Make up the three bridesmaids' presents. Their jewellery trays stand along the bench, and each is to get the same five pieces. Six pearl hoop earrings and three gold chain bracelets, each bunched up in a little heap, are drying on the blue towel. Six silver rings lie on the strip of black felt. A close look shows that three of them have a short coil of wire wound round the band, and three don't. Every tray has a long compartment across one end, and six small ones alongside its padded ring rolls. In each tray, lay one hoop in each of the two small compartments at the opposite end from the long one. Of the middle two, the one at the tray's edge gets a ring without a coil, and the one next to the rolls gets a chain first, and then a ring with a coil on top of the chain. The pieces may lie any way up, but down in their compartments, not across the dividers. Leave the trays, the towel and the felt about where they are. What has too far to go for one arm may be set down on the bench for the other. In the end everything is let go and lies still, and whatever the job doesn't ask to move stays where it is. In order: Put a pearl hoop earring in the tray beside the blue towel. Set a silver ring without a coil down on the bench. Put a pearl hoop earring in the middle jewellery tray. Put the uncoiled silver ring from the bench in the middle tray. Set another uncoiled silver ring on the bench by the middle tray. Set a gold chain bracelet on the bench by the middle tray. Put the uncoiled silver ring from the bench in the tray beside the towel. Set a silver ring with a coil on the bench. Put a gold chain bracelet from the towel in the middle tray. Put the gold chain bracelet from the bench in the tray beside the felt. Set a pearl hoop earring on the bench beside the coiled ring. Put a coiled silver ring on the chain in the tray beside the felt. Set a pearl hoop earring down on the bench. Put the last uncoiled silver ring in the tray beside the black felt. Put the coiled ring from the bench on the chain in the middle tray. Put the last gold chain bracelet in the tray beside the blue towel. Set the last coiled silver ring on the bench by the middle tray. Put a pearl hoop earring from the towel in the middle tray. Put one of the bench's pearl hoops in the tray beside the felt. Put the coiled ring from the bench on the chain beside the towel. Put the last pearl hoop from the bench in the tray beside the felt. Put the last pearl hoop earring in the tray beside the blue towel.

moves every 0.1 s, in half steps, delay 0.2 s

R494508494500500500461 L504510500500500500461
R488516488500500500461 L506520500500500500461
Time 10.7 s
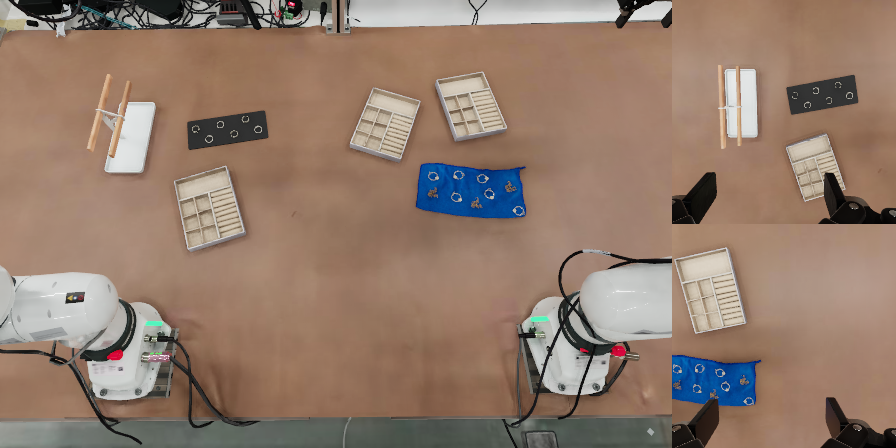C569 R650657415499600494600501501089e636590299 L384634409498600505600502500089e372589292

R472536474500502500462 L514550500500498500463
R458552462502502500477 L524574502500496500481
R439572441504504498492 L536604500
R425584423506504498500 L544624498500492498500
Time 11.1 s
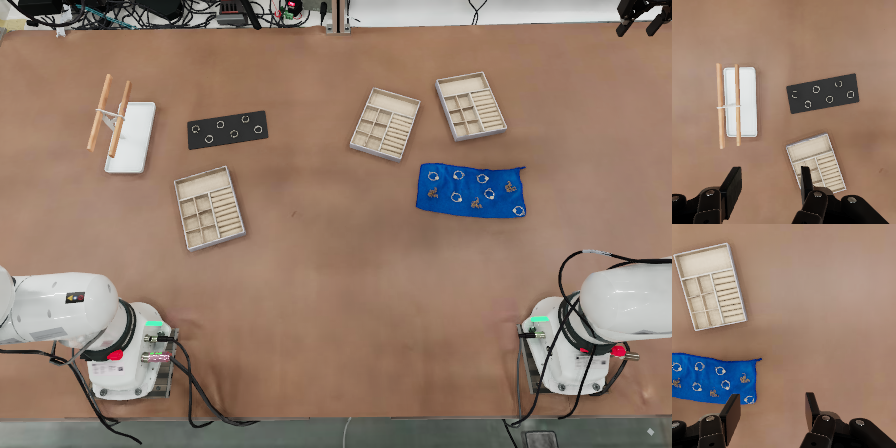C569 R648661413499600492600501502051e636589298 L384639410498600504600502500050e373589292

R415594405508506498500 L550642495502492498500
R413602395508506498500 L550650493502490498500
R413606389508506498500 L552654489500490498500
R415608389508506498500 L552656489500490498500
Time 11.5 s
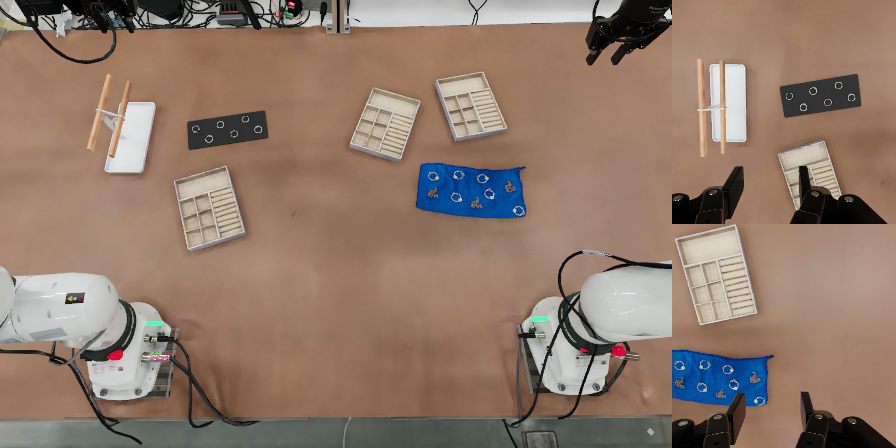C569 R635676404499600493600501500051e635588290 L390659411498600503600502503050e373589292

R415608393508506498500 L552656493500492498500
R415606395508508500500 L552656499500492498500
R413606397510508500500 L552658501500492498500
R411604399510508502500 L552658503500490498500
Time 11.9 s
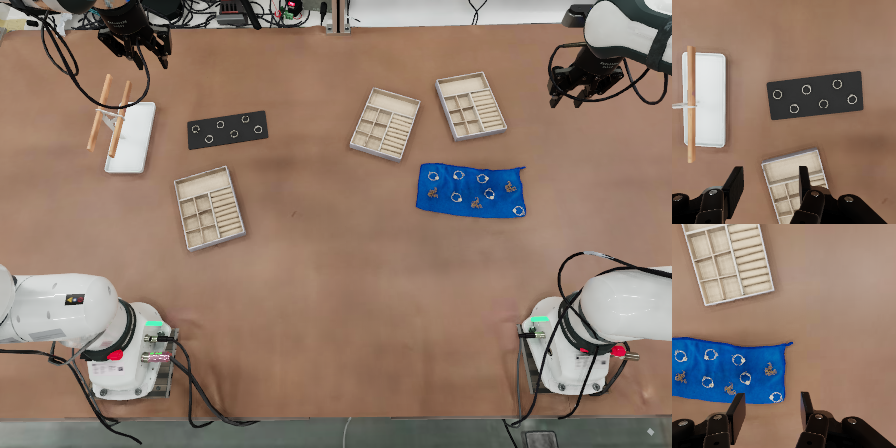C569 R622694390501600494600499499051e634587281 L398684410498600502600501507050e374590295

R411602401508508502500 L550656505502490500500
R413600403508508502500 L548654506502492502500
R417596409508508502500 L546648506502492502500
R421592413508508502500 L544644506500494502500
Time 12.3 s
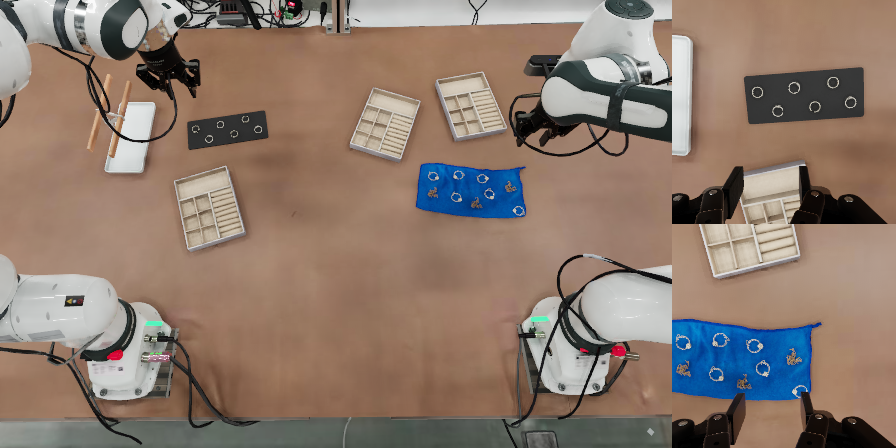C569 R608712376501600495600499498051e632587276 L405708409500600501599500512050e375593304

R429584421508508502500 L540632508500494500500
R433580429506508502500 L538620508
R443570443504508502500 L532600510502494500500
R448562453502506502500 L528584510
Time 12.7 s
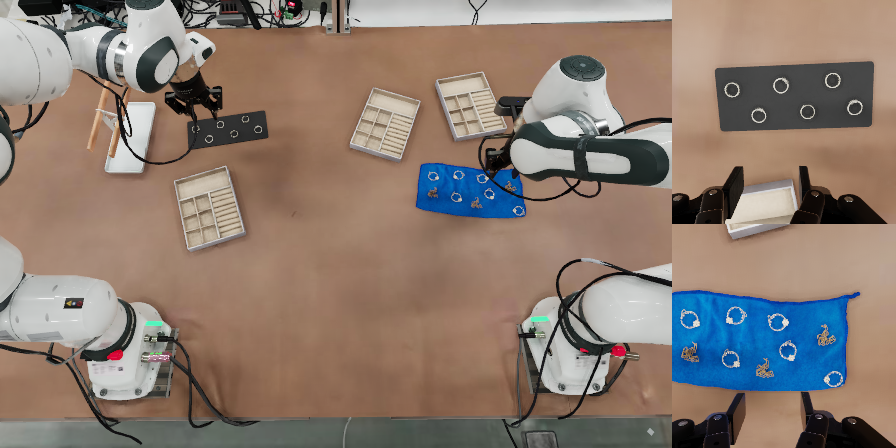C569 R597725364501600498600498496051e631587276 L412730409501600499599500515050e376598316

R462546470502506504500 L520558510
R470534480502506504500 L512536512
R482520490502506504500 L506516514
R488510494502506502500 L502502516
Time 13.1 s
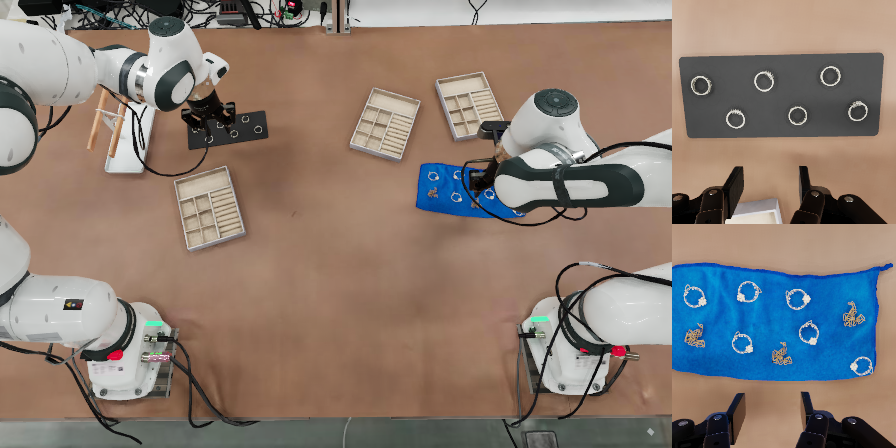C569 R591733358501600499600499495051e629587279 L416742408501600499599499516050e377602323

R492504498 L500496516
R492500498 L500494516
R492500500 L500494516
R494500500 L500496514
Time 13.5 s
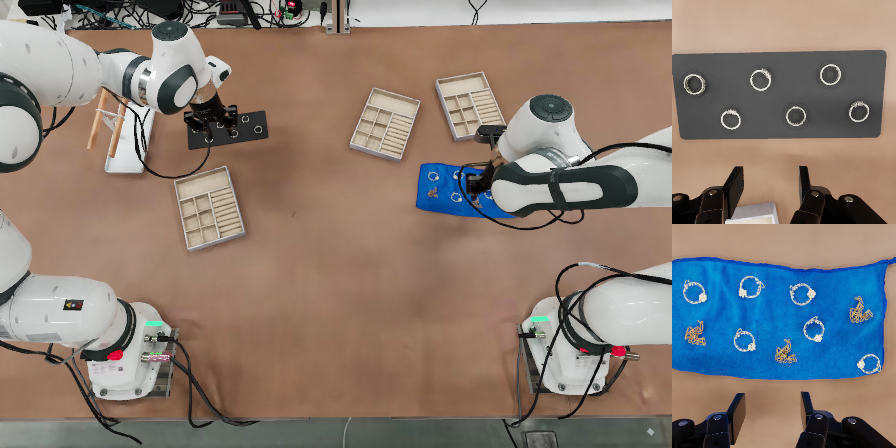C569 R590735357501600499600499495051e628587280 L416743409501600499599499516050e377603324

R494500498 L502498508
L500500504
hold
hold
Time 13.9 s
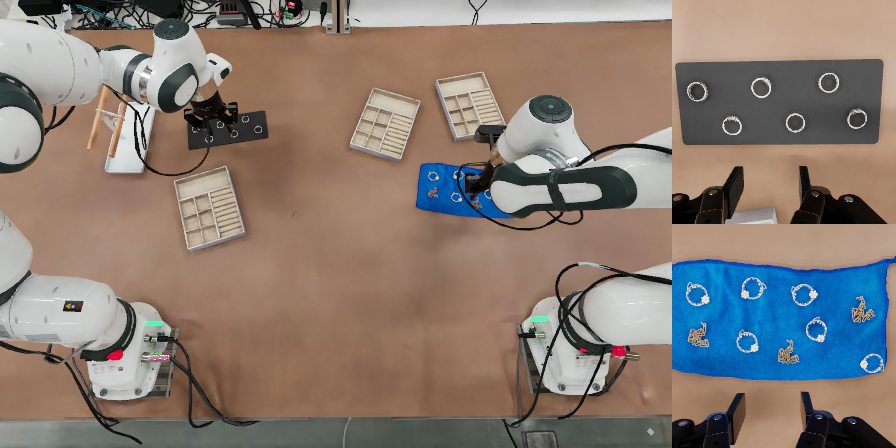C569 R589735357501600499600499493051e628587280 L416742410500600501599500517050e378603324

hold
hold
hold
R520510516500502500517 L506506512500502500518
R536522532500504500517 L512510524500504500518
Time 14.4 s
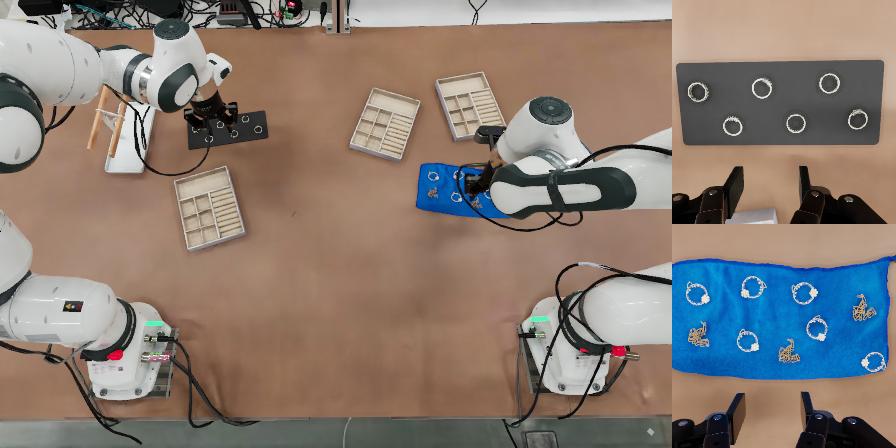C569 R589735357501600500600499493051e628587281 L416742410500600501599500517050e378604324

R561554555500508500517 L520530538500508500516
R581584573498510500505 L526550548498510500500
R583602573496506498500 L526564546498510500500
R575608567494504498500 L524570544498510500500
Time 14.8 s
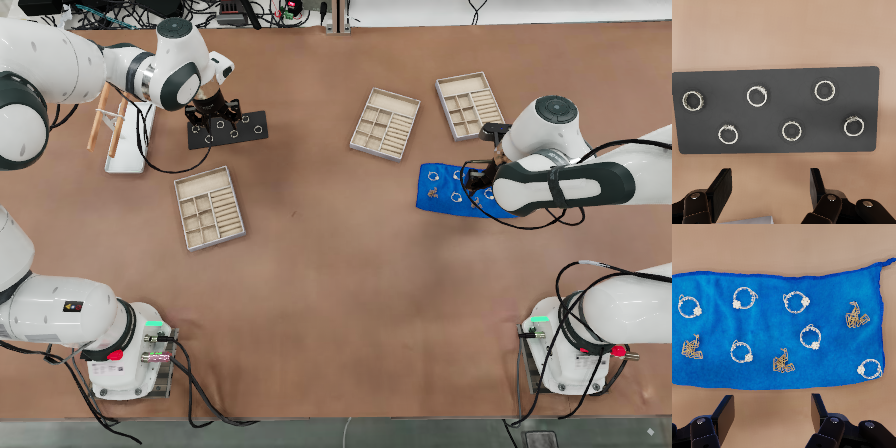C569 R595738362499600502599501487068e627588287 L417744414500600501599500514068e378606328

R546592548494500498500 L516562532498506500500
R524574534496496498500 L510550522
R510552524496494498500 L504534512
R506536516 L502522508
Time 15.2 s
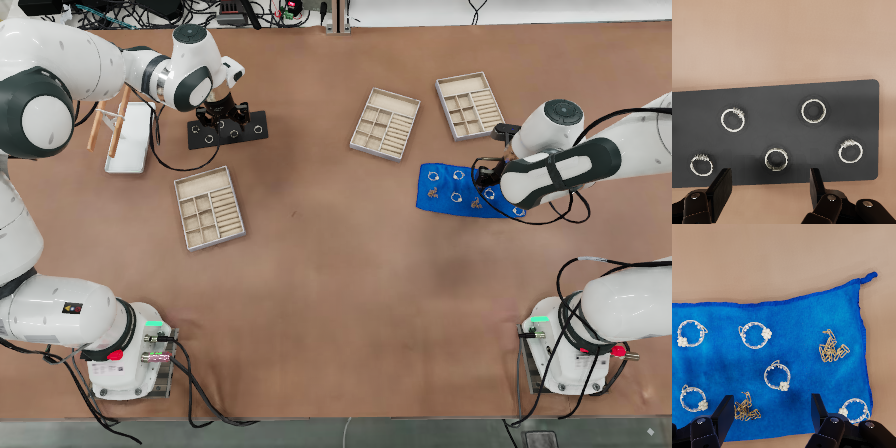C569 R603751368499600500599501484068e627591303 L420755419499600500599501511068e380613335

R506524514 L500512504
R510518514 L500506504
R510514512
R510512512
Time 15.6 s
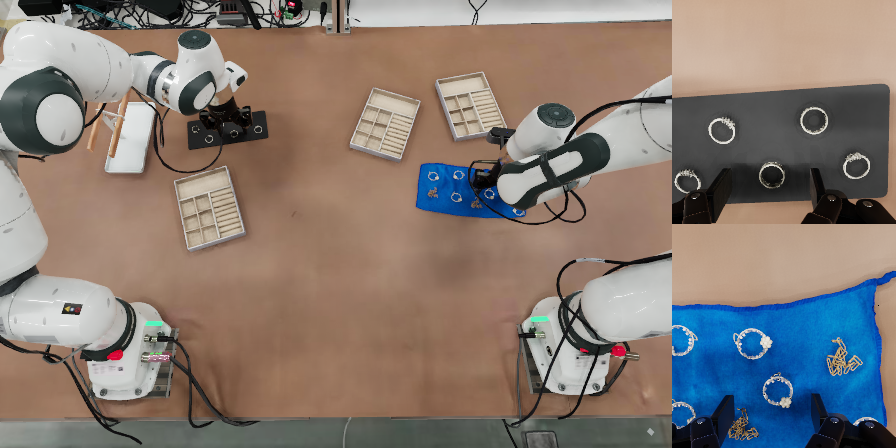C569 R603755369499600499599501484068e626593310 L420758419499600500599501511068e380616338

R510510510
R510510510
R510510510
R510510510
R508508510
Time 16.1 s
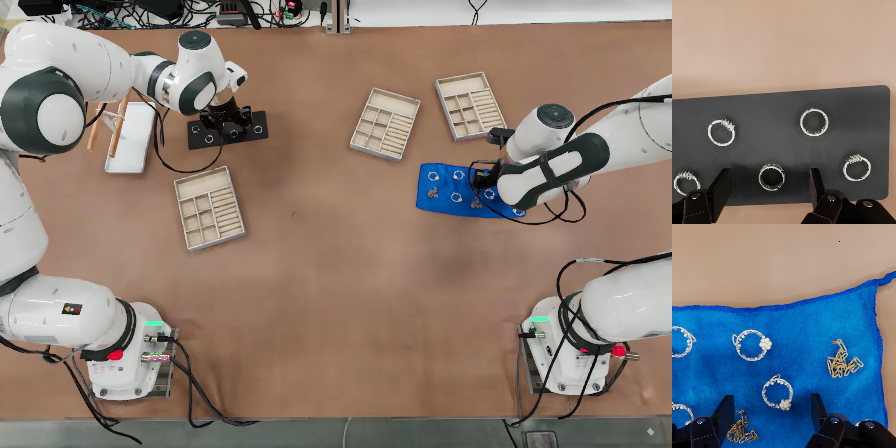C569 R603756369499600499599501485068e626594311 L420758420499600500599501511068e381616338

R504506506
R500504504
hold
hold
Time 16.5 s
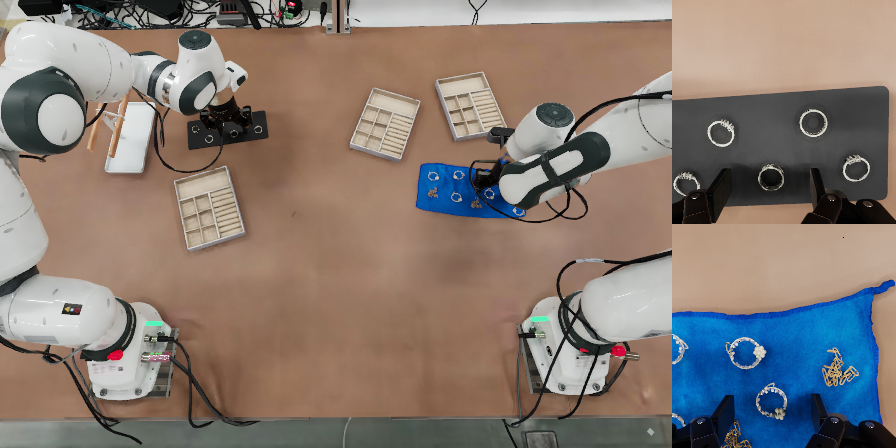C569 R604757371500600499599500486068e626594313 L420758420499600500599501511068e381616338

hold
R500496498
R502496498
R502496498
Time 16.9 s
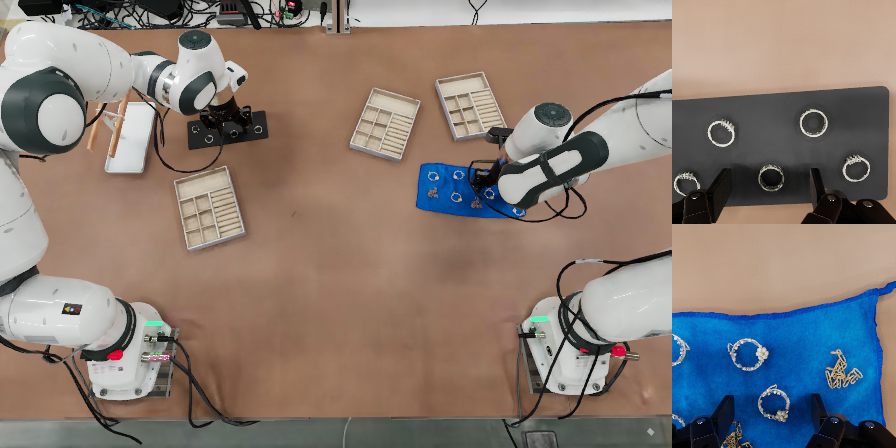C569 R604757371500600499599500486068e626595313 L420758420499600500599501511068e381616338

R502496498
R502496498
R502496498
R502496498
R502496498
R502496498
R502496498
R502496498
R502496498
R502496498
R502498498500502500460 L500500498500500498460
R502498496500502500460 L500500498500500498460
R502500496500500500460 L500500498500500498460
R502500496500500500460 L500502498500500500460
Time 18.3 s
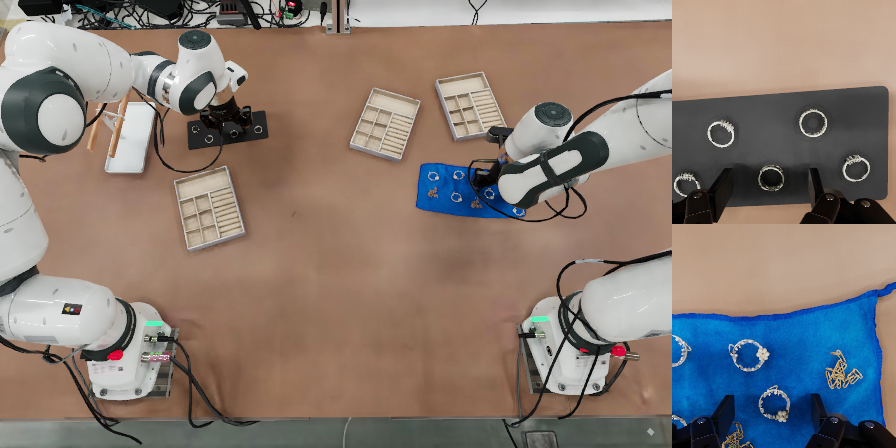C569 R604757371500600499599500486052e626594313 L420758420499600501599500510048e381616338

R502500498500500500463 L500502496500500500468
R500500498500500500473 L500502496500500500476
R500500500500500500474 L500502496500500500479
R500500500500500500474 L500502496500500500479
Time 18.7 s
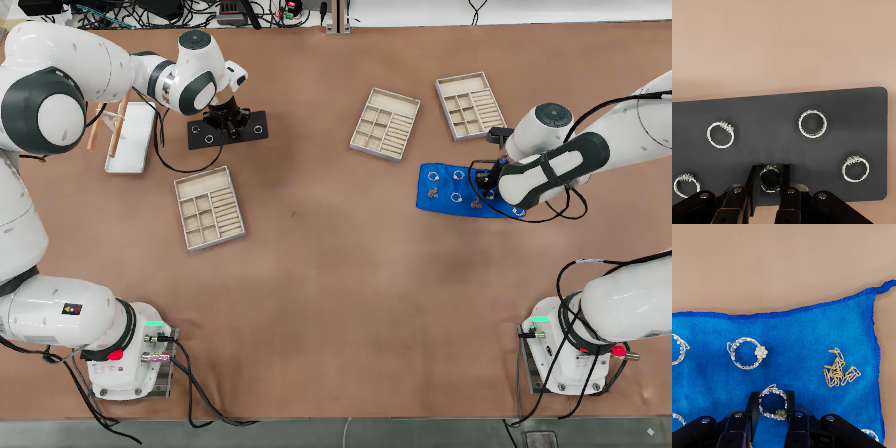C569 R604757370500600499599500485026e626594312 L420758420499600501599500510021e381616338

R500480500500500500474 L500482496500500500479
R500460500 L500460496
R496440512500498500490 L514442492
R492424520500496500490 L526424486
R482426546500490502490 L562434467
R473434570500484502490 L590452451496502500490
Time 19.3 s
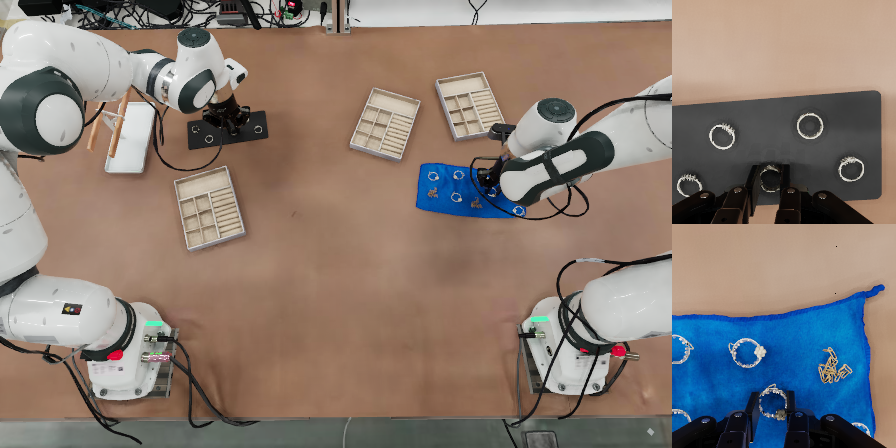C569 R604751371501600499599499485026e627592307 L421754421500600502600500510021e381615336

R465458596500480504490 L623472437
R457484612498478504490 L643486429
R453504622496476504490 L653490428496498502490
R451520628494476504490 L655492432496498502490
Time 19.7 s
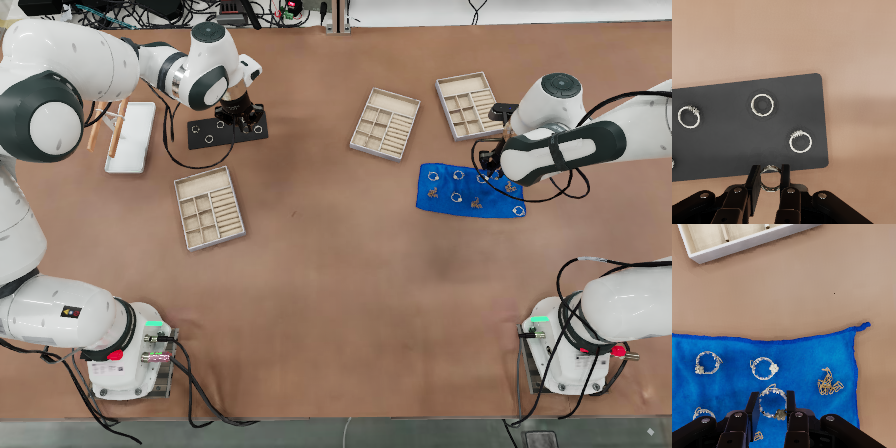C569 R602740382502600502600498493026e627591303 L437749415501600502600499507021e386613333

R451532632492474504490 L655492440496500502490
R455536634492474502490 L655494448
R457538634494474502490 L654498456
R459536632494474502490 L656504460498498504490
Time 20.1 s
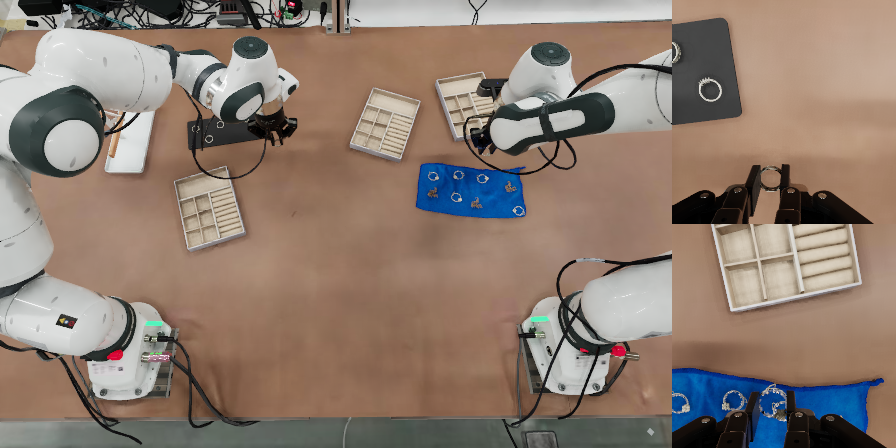C569 R596738398501600502600499504026e626594312 L461748403501600502600499505021e395613331

R461534618494476502490 L650506464498500504490
R465534606494478500490 L646506465
R471544584496482500490 L626506475
R475554564496486502490 L610506481
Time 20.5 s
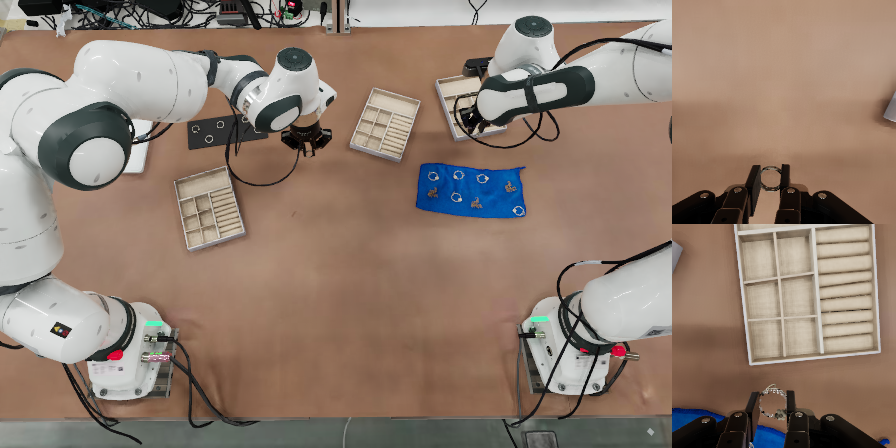C569 R592739414501600501599499514026e625600323 L483748394502600500600498503021e404617330

R480564542496490502490 L580518493
R484568526496492502490 L558532501500498504490
R488564520496494502490 L532540508
R488558518498494502490 L516542514
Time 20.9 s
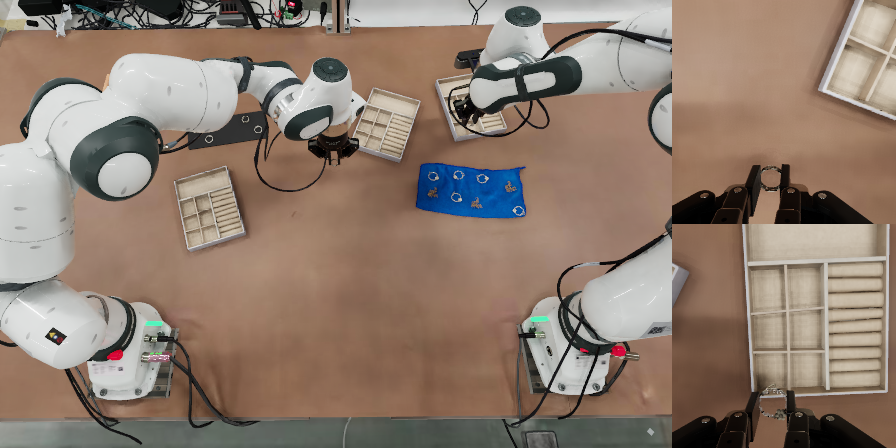C569 R590743419501600501599499517026e624604329 L498749389502600500600498502021e411623330

R488550520500494502490 L508536516502496504490
R488546520500494502490 L508528516504496504490
R488540520 L508518516504494502490
R488536520 L510514516504494502490
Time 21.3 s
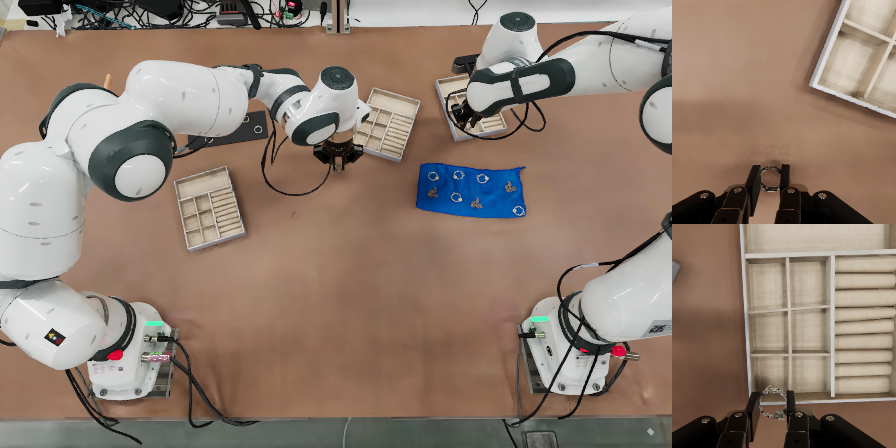C569 R590747419501600499598499518026e624606332 L499756389501600499600499501021e413627332

R488532520 L508508518504496502490
R488532518 L508504518504496502490
R490530516 L508502516504496502490
R492526510 L508500516504496502490
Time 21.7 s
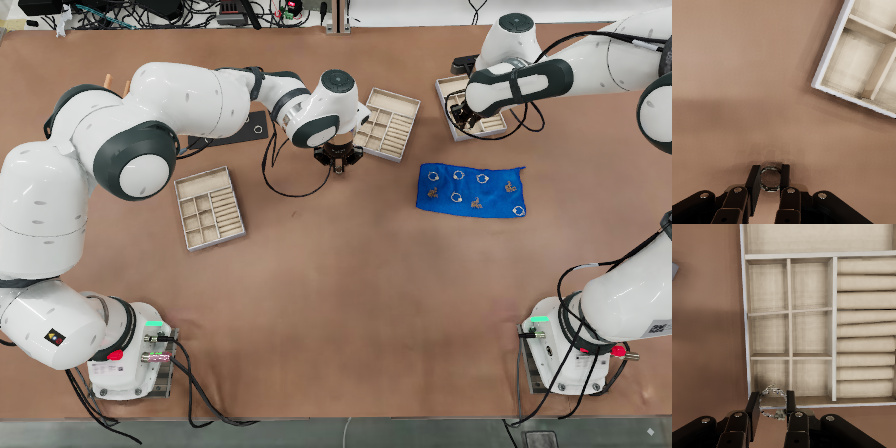C569 R590748420501600500598499519026e623608333 L499757389501600498600499502021e414628332

R494516506 L508500516504496502490
R498504502 L508500516504496502490
R500496498 L508502512
R500490496 L506502506
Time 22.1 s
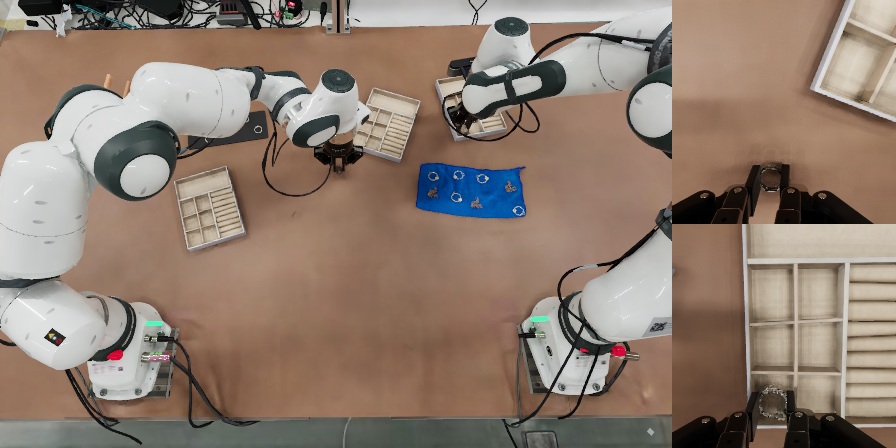C569 R589752422500600499598500520026e623610336 L499757390501600500600499503021e414629332

R500492494 L502502500
R502492494 L500500498
R502492494
R502492494 L496498498
